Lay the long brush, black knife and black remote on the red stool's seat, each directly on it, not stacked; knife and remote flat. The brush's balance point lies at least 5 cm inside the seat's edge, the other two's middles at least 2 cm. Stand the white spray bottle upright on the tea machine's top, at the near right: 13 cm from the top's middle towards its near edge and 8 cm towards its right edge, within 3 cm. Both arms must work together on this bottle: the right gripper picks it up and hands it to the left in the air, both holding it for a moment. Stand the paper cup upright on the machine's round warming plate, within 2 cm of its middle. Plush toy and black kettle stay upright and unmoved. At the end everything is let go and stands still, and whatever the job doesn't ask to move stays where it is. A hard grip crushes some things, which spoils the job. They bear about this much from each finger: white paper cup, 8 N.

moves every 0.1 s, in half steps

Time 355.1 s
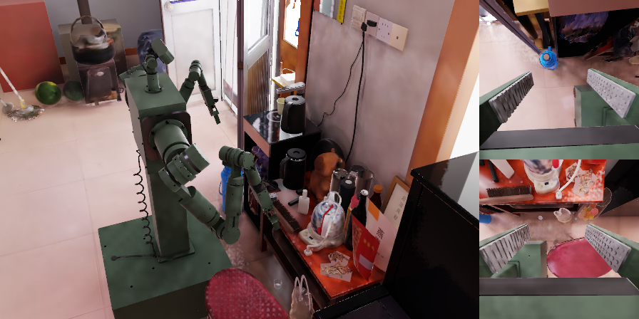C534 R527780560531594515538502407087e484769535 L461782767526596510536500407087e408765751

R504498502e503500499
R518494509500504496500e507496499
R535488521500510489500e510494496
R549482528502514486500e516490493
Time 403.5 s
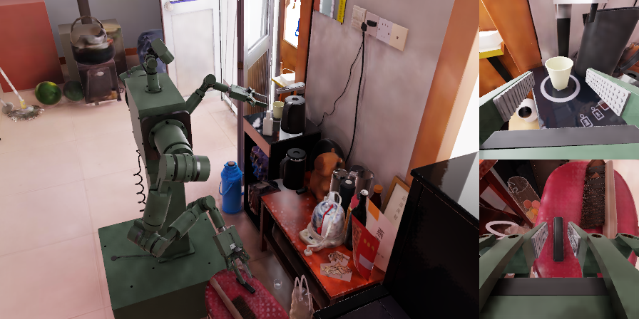C534 R500839539544576451426499433035e420770521 L534763785594534501501500400084e412767730

R530508549508486497500e518508503
R557512599513474494500e538516513
R580512644516464492500e558522521
R591506681520454489500e576522526
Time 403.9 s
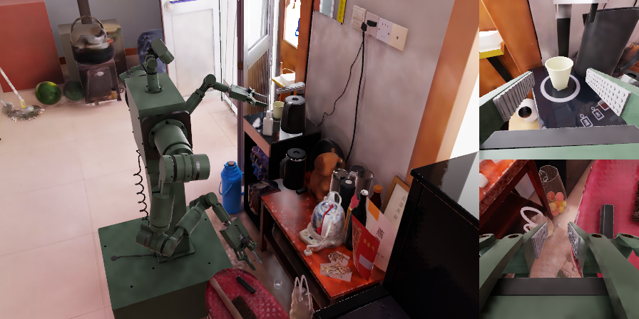C534 R514842566557578473445512418035e430773524 L534763785594534501501500400084e412767730

R595496713520444487500e589520530
R587486732518438483500e602516535
R578476739516434481500e612508539
R564468735513432479500e617498541
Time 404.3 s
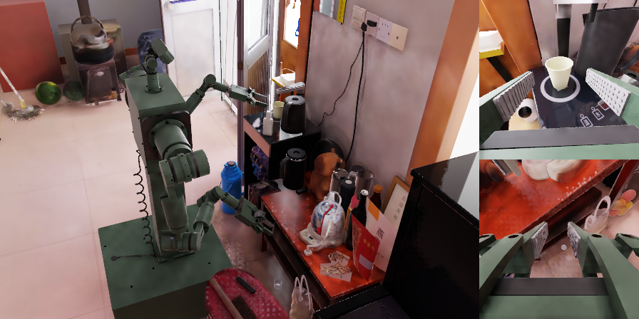C534 R531840612568572511486527405035e450776531 L534763785594534501501500400084e412767730

R552464718507432477500e621486543
R545466697503434477500e621476543
R543470666498438478500e619464542
R547472635495442476500e614454538
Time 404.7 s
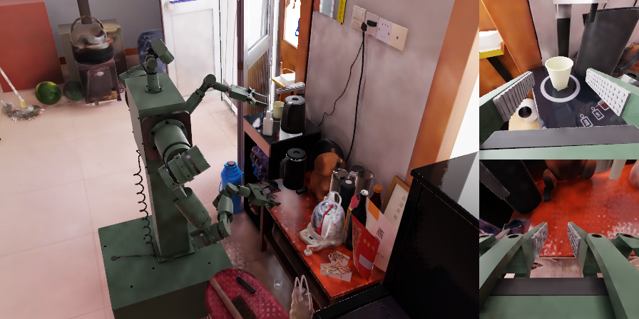C534 R541832660562559552546527415035e479770541 L534763785594534501501500400084e412767730

R555476604491450475500e605446538
R561474579490458477500e593440536
R569474558489464480500e583438529
R573472538489470480500e567442525
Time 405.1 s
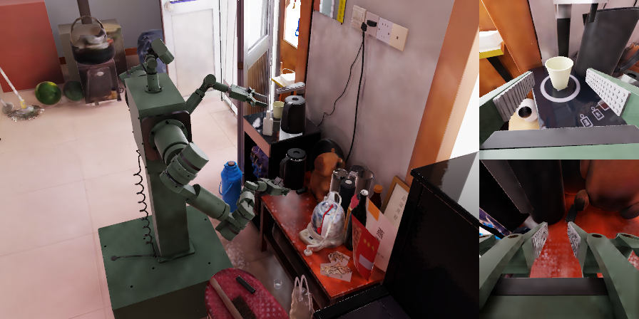C534 R552828676552555565572513432035e497759548 L534763785594534501501500400084e412767730

R571468522490476483500e555446518
R562472512491484485500e544454514
R546476508494488489500e530466512
R527486502498494495500e517480505
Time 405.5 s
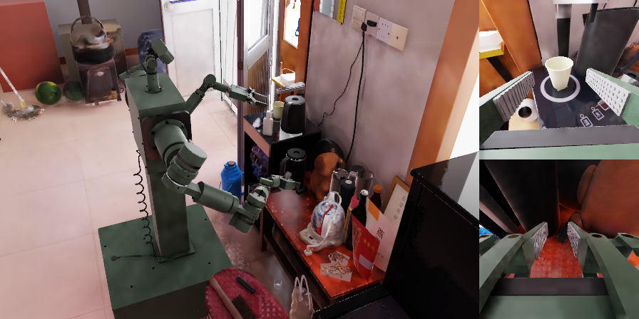C534 R566822680548554569582500443035e507749551 L534763785594534501501500400084e412767730

R513494501e506492502
hold
hold
hold
hold
